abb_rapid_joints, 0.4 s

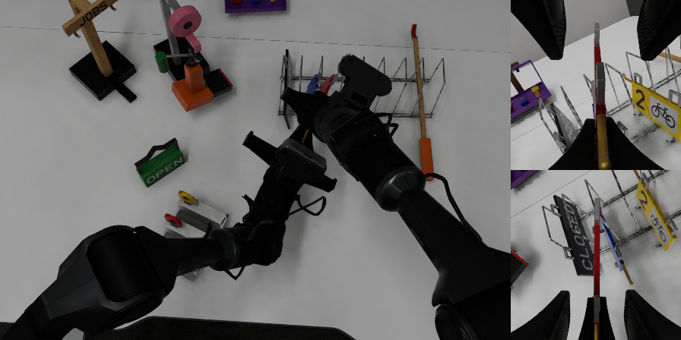R joints 27 103 -73 -21 30 67, 440 -130 191, 61 12 -78, -30 -88 -37, 36. L joints -56 139 -84 -49 -55 48, 444 -106 129, 95 -29 -10, -31 -88 -35, 5. Camera 4 -54 954, 40 3 -92, 7 -100 0
T_ROB_R: MoveAbsJ [26.8,102.8,-73.3,-21.4,29.8,67.3], vmax, fine, tool0;
T_ROB_R: g_MoveTo 36.1;
T_ROB_L: MoveAbsJ [-55.7,139.4,-83.6,-48.5,-55.4,48.3], vmax, fine, tool0;
T_ROB_L: g_MoveTo 5.0;

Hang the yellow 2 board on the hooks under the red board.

T_ROB_R: MoveAbsJ [21.6,105.7,-77.0,-10.9,36.4,48.0], vmax, fine, tool0;
T_ROB_R: g_MoveTo 36.6;
T_ROB_L: MoveAbsJ [-50.9,129.6,-61.6,-33.2,-58.7,30.5], vmax, fine, tool0;
T_ROB_L: g_MoveTo 0.0;
